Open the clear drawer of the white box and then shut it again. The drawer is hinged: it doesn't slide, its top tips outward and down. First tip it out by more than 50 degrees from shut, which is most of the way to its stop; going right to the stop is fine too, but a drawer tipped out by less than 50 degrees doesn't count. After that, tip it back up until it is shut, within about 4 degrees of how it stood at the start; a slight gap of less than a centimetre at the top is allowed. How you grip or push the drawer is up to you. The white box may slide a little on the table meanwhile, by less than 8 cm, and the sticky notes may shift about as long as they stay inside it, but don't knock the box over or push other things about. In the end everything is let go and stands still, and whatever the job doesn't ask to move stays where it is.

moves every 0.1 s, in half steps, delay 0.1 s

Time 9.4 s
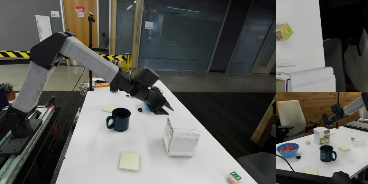C524 R545578384576550542555416501026

R498520496
R498510499
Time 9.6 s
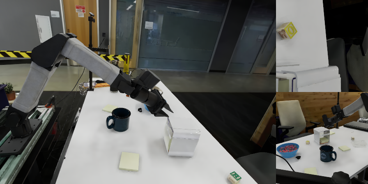C524 R546580383575551542556417501026

R497504501
hold
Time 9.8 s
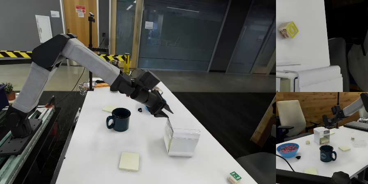C524 R545581383575552542557418501026

hold
R495518497500500504500
R492528493500500507500
R492532493500500507500
R491538492500500507500
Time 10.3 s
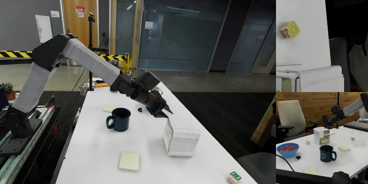C524 R545582383574552542557418501026

R490540494500500507500
R488540498500500507500
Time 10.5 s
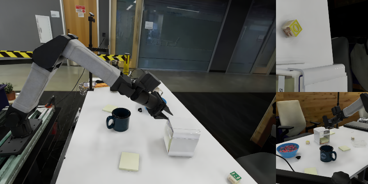C524 R545583382574553542558419501026

R489540499499500506500
R492534498
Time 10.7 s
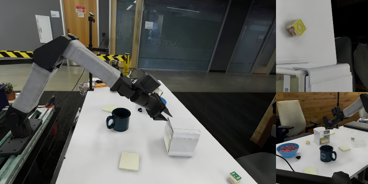C524 R545585382573555541560420501026

R494530499
R494530499501500503500
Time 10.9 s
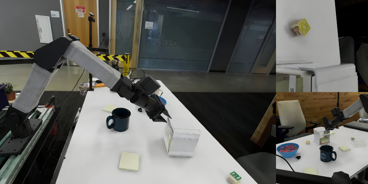C524 R544587382572555541560420501026

R497528498
R498522499
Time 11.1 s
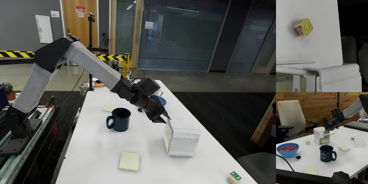C524 R544589382572556541561421501026

R498516499
R498510499
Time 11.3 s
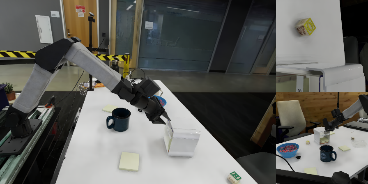C524 R544589382571556541562421501026

R498508499
R498508499
R497510498
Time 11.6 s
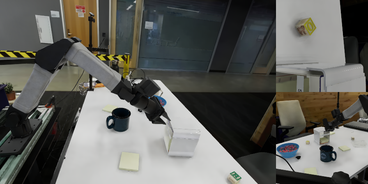C524 R544589382571556541561421501026

R498508499
R498504499
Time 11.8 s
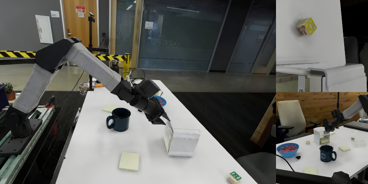C524 R544590382571556542561421501026

hold
hold
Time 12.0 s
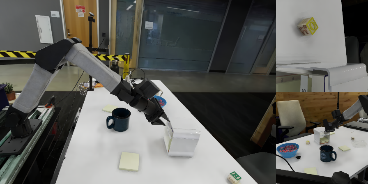C524 R544591382572556542561421501026

hold
hold
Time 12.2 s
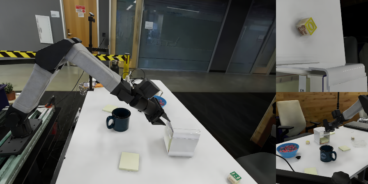C524 R544590382572556542561421501026

hold
R498508499501500503500
R497516501500500504500
R498522499
R497526501499500506500
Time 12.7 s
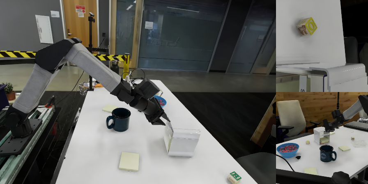C524 R544591382572556542561421501026

R497528501499500506500
R497528501499500506500
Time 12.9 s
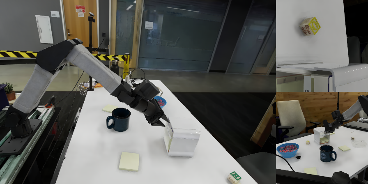C524 R544593382571557542562422501026

R497526501499500506500
R497526501499500506500
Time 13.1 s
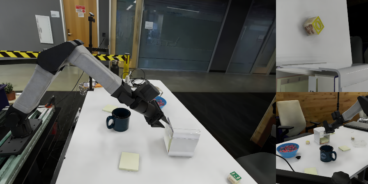C524 R543595382570558542563422501026

R503524499500500507500
R510522499499500509500
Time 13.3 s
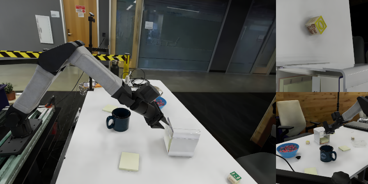C524 R544596382570558542563423501026

R503528499499500509500
R494532499499500511500
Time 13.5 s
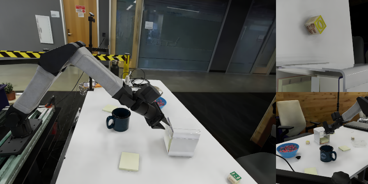C524 R545596382570558542563423501026

R475534499499500513500
R463542500498500515500
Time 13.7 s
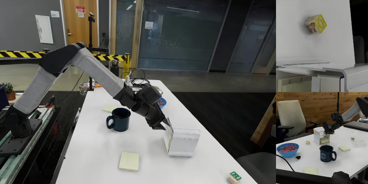C524 R545597381570558542563423501026

R450552499499500518500
R434560499499500522500
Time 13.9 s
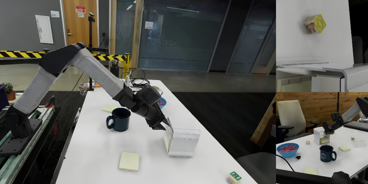C524 R545597381571556542561421502026

R422570499500500528500
R418580499498502531500
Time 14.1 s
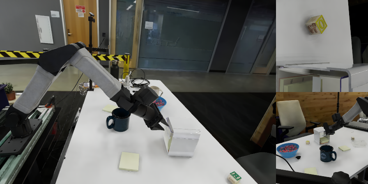C524 R542598381572556542561421502026

R429576499498502531500
R432584498499502534500
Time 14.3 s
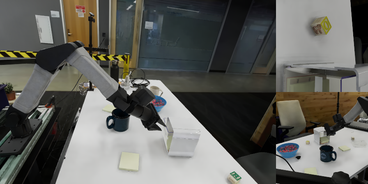C524 R539599381571556542561421502026

R434586499499502534500
R434584499499502534500
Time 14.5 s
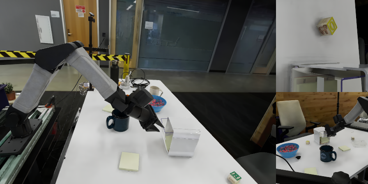C524 R537601381570558543563422502026

R444568498499504530500
R462546499500504521500
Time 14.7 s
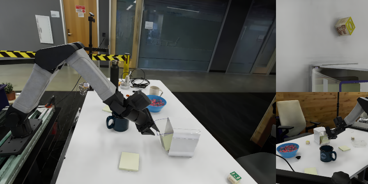C524 R532608381564564543570428502026

R475530499499502513500
R479526500499502511500
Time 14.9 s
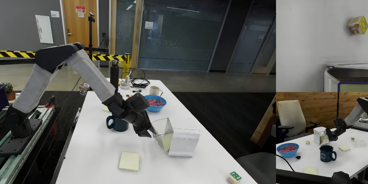C524 R530610381563565542571430502026

R479526500499502509500
R479528500499502509500
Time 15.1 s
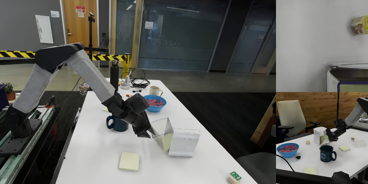C524 R529611381562566542572431502026

R484522500498502508500
R493512500
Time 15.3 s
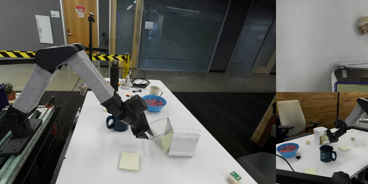C524 R528613381561567542573432502026

R497504501
R499504502
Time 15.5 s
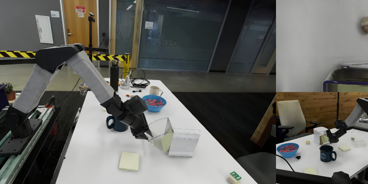C524 R527613381561567542574433502026

hold
hold
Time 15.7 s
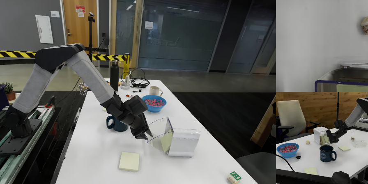C524 R527613381561567542574433502026

hold
hold
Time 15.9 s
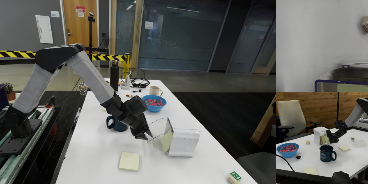C524 R527614381561568542574433502026

hold
hold
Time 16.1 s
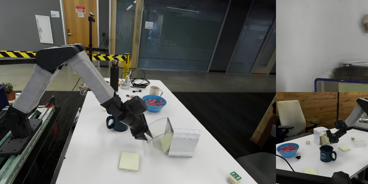C524 R527614380560569541575434501026

R503496499
R504494500
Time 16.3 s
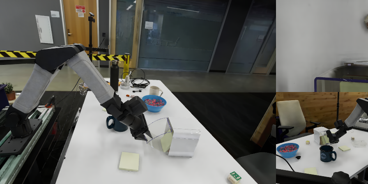C524 R527615380560569541575434501026

R504494500
R506494501
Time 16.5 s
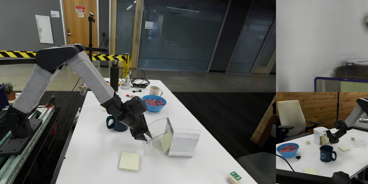C524 R526615380560569541575434501026

R511480501500500496500
R518466501501500494500
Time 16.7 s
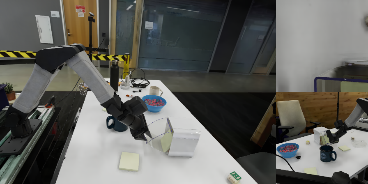C524 R527614380560569541575434501026

R527450502501500491500
R534438501500500488500
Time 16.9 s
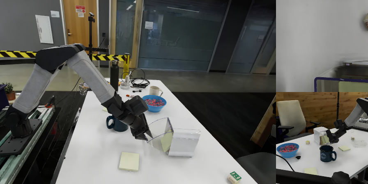C524 R528613380560569541575434501026

R540430502501500487500
R543426502501500487500
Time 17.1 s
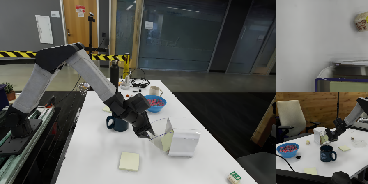C524 R531610380562567541573432501026

R547436502501498487500
R548450500500498488500
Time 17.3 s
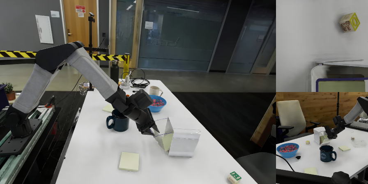C524 R536603381565564541570428501026

R541468501500498493500
R533488503499498497500
